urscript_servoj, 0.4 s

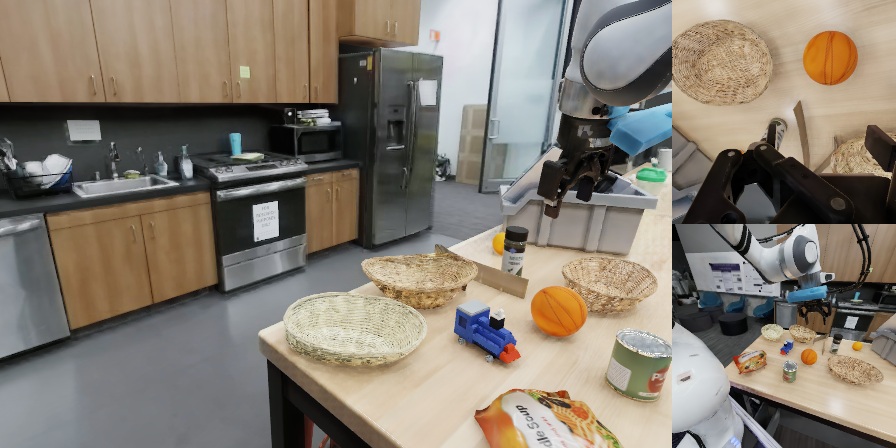R joints -9 -25 -4 -142 -15 130 -6, 450 -138 228, 17 -23 -96, -1 97 -23, 80. Camera 67 505 402, 84 -44 -31, -46 -89 1
servoj([-0.1522, -0.4439, -0.0683, -2.4737, -0.2614, 2.2608, -0.0972])
rq_move(24)

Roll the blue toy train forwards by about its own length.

servoj([-0.0271, -0.3043, 0.0146, -2.4058, -0.0804, 2.1923, -0.0211])
rq_move(23)
